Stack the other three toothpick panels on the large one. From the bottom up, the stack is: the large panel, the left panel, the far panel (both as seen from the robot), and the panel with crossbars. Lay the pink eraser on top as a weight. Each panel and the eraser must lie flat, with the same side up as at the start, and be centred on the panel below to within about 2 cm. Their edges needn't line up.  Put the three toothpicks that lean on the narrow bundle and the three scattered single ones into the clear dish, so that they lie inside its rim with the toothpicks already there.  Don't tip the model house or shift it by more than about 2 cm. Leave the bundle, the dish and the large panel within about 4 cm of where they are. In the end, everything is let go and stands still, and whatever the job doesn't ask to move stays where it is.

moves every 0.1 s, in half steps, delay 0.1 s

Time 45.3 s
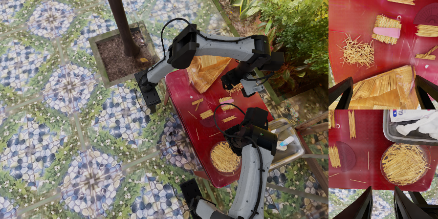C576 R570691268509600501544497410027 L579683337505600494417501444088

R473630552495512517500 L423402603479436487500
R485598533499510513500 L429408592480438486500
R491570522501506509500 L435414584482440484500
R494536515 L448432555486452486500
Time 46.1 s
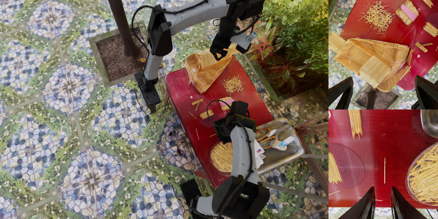C576 R568710277500600501539501408025 L565666360518598488450499414088

R496510490493500502500 L486480497498492495500
R496508490 L488480497498492495500
R497504490 L490478498498494493500
R498500493 L490480498498494495500
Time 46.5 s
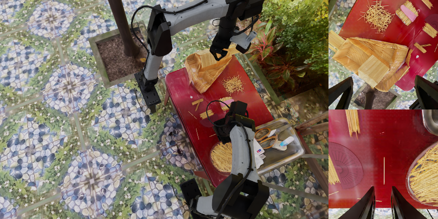C576 R567711276500600499539499408025 L564665359519597488452499412088

R500500496 L492486499
L496496500
hold
hold
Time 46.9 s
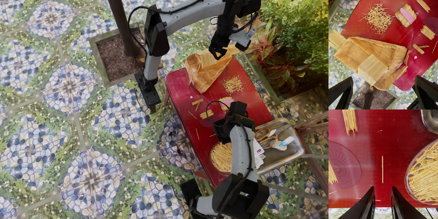C576 R567711276499600498539499408025 L563663359521597488453499412088

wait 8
R501512503
R502526505503502499500
R502546507
R502562507
